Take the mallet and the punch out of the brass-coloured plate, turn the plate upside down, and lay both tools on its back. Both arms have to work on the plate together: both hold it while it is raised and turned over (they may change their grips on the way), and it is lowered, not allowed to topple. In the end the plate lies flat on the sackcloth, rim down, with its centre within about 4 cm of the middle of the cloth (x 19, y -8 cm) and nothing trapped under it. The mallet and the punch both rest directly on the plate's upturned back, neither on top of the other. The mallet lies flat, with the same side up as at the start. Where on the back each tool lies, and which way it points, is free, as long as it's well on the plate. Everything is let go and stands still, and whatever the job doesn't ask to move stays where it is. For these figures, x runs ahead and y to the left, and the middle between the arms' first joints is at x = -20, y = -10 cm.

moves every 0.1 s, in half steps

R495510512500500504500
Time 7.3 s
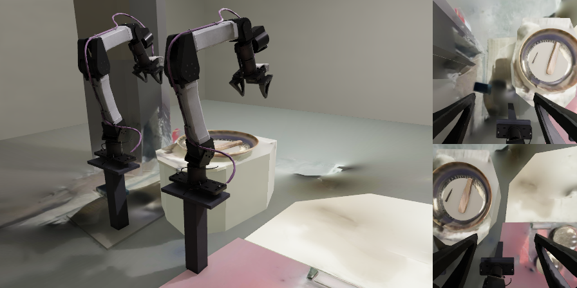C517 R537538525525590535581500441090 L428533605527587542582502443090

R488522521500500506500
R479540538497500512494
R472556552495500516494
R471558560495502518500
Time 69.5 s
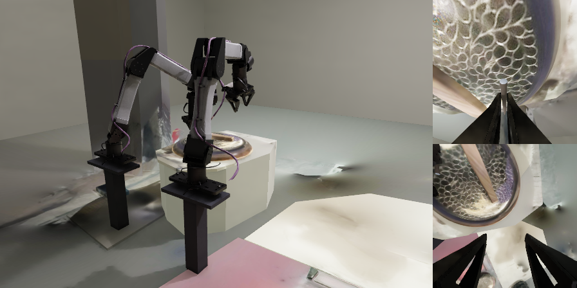C517 R529559574507593537575471559060 L476593584496599510417502444008

R510474497508502495500 L535524489497482508493
R510476497508502495500 L519534487497488508493
R510476497508502495500 L495532486497494508493
R510476497508502495500 L491524489500498506493
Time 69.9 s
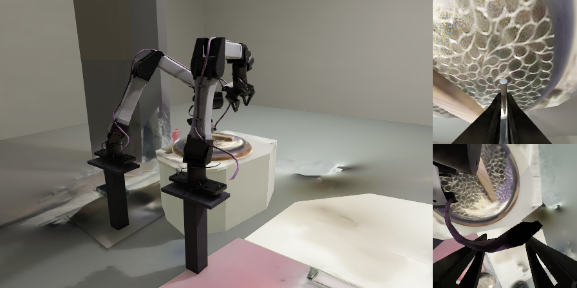C517 R529558574507593537575471559060 L482597584494599509421501438008

R510476497508502495500 L493520489
R510478499508502497500 L491520489
R508486499506500496500 L491518489500500504523
R504494500 L491518489500502506523
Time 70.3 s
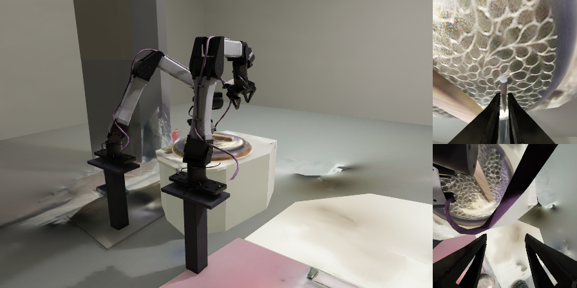C517 R530555573510591541576467556060 L482597584495599509422501438012

L491516489500502506518
L491516489
L491516491
L492512495
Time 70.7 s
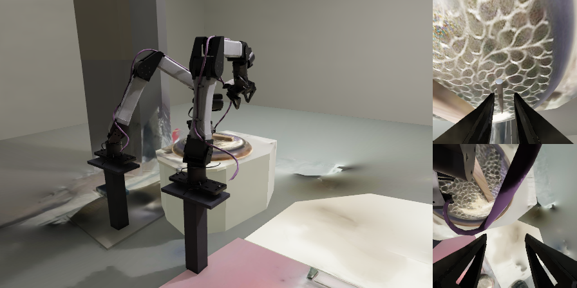C517 R531555573510591541575466556060 L481598583493599508421500438030

L496490500
L500468502
L492440501
L488420501
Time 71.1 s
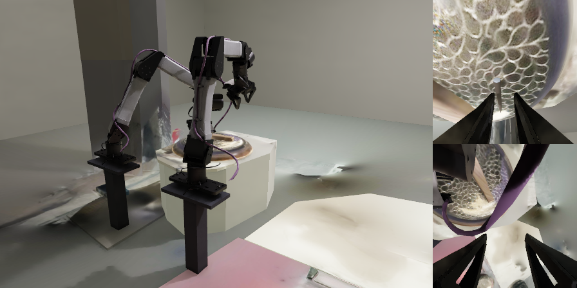C517 R531555573510591541575466557060 L481597583491599508421498438030

L486412499500498498500
L484410499
L486418501
L482430499
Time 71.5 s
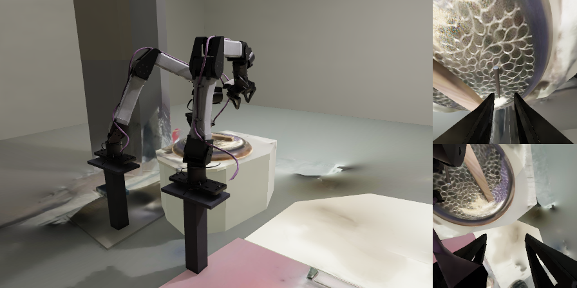C517 R531555573510591541575466557060 L479589582491599508422497438030

L480440498
L480446498
L482448501502498494500
L482450501502498494500
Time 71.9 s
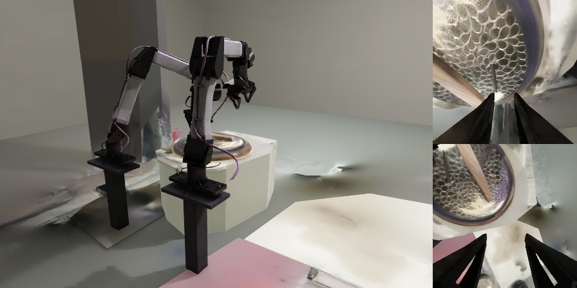C517 R531555573510591541575466557060 L478586581490599507422497438030

L480452502502498494500
L478456502
L478460502
L480466502
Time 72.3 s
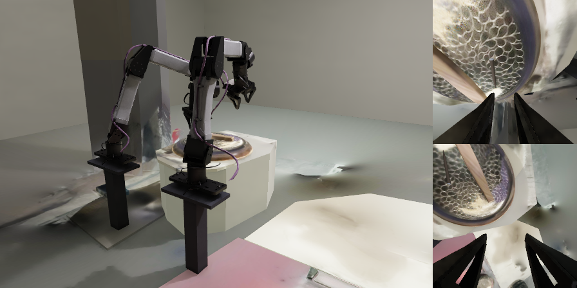C517 R531555573510591541575466557060 L476583581492599508422498438030

L484472503
L486474503
L488474503
L488474503
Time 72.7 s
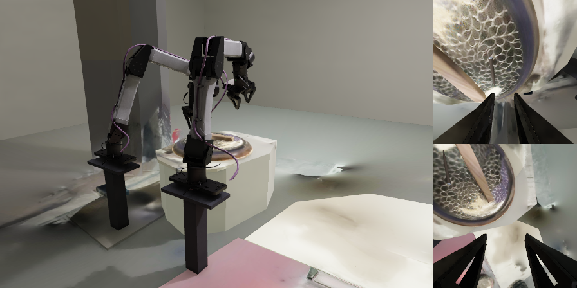C517 R531555573510591541575466557060 L475582581492599508422498437030

L490478503
L492486501
L496494500
hold
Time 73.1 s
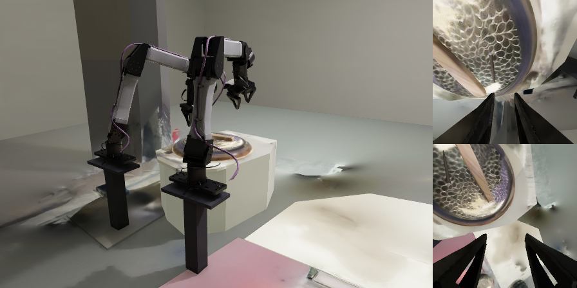C517 R531555573510591541575466557060 L474579581493599508422500437030

hold
hold
hold
hold
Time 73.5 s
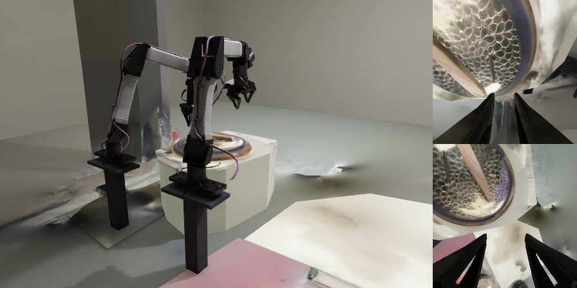C517 R531555573510591541575466557060 L474579581493599508422500437030

hold
hold
hold
hold
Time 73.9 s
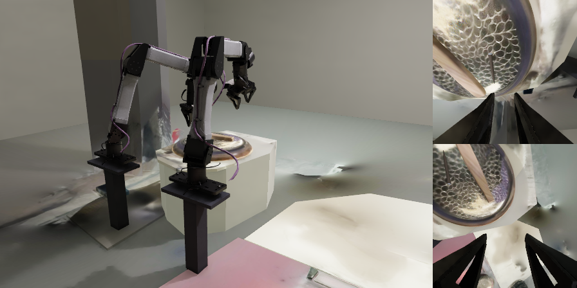C517 R531555574510591541575466557060 L474579581493599508422500437030

hold
hold
hold
hold
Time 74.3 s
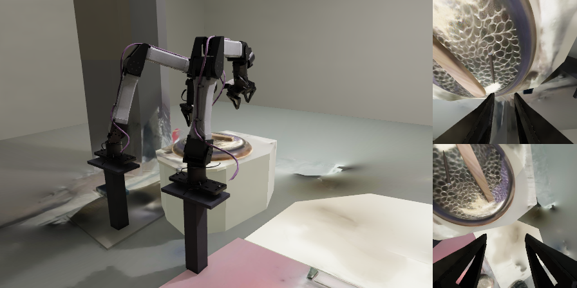C517 R531555574510591541575466557060 L474579581493599508422500437030

done
